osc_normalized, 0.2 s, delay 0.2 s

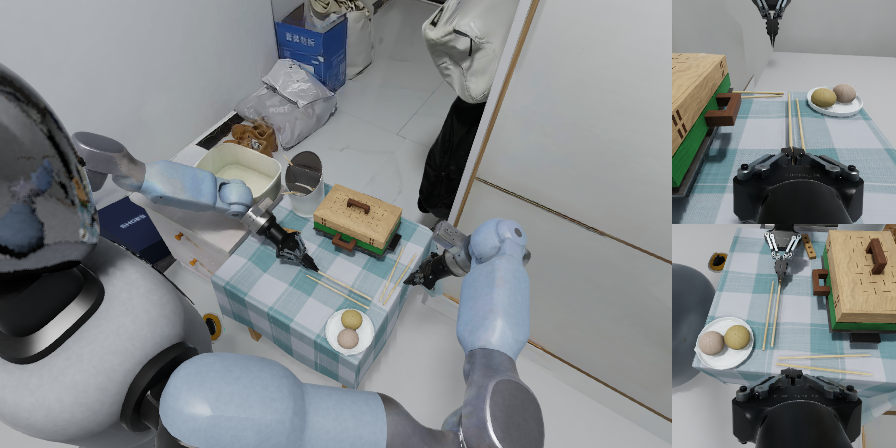R 511 -259 113, -4 50 -87, 100 8 0, 1. L 474 -14 23, -1 -87 -49, -100 1 1, 3. Camera -26 -387 1001, 53 33 -78, 52 -86 0

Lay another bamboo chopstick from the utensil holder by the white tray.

[0.000, 0.000, 0.000, 0.000, 0.000, 0.000, 0.96, 0.003, -0.001, -0.026, 0.000, 0.000, 0.000, 1.00]
